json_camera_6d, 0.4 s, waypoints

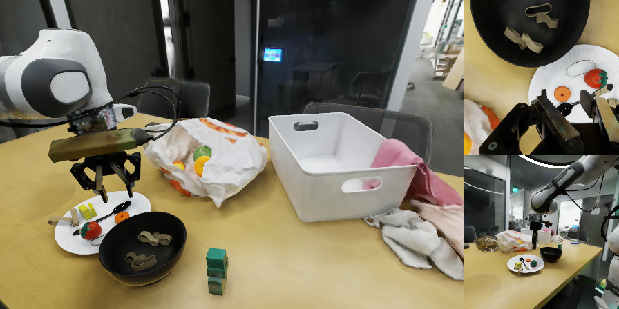R -265 94 583, 5 89 46, -95 19 -25, 52. Camera 457, -2 -88 -47
{"arm": {"position": [-0.265, 0.094, 0.583], "rotation": [0.308, 0.426, -0.851, -0.950, 0.185, -0.251], "gripper": 0.052}}

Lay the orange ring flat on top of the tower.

{"arm": {"position": [-0.289, 0.101, 0.620], "rotation": [0.355, 0.433, -0.829, -0.935, 0.181, -0.306], "gripper": 0.052}}
